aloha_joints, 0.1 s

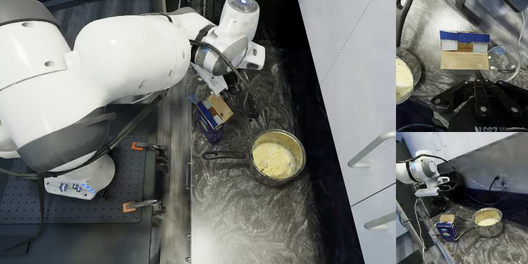R joints -67 30 92 -137 -35 129 16, 429 208 182, -5 5 -100, -53 84 7, 0. Camera 334 -343 938, 1 47 -88, 100 -3 0
[-1.166, 0.521, 1.599, -2.398, -0.614, 2.260, 0.285, 0.00]

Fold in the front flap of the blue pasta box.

[-0.902, 0.539, 1.358, -2.270, -0.608, 2.219, 0.277, 0.00]
